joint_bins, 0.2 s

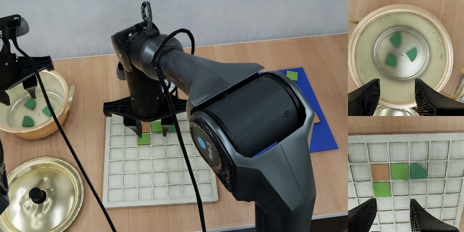R joints 23 111 -75 1 66 33, 303 0 54, -9 -4 -100, -12 -99 5, 44. L joints 11 106 -83 1 67 -1, 372 244 117, 10 3 -99, 24 -97 0, 44. Camera -31 -5 655, 51 -6 -86, -11 -99 0

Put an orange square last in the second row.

119 123 136 128 125 126 116 128 128 128 128 128 128 114
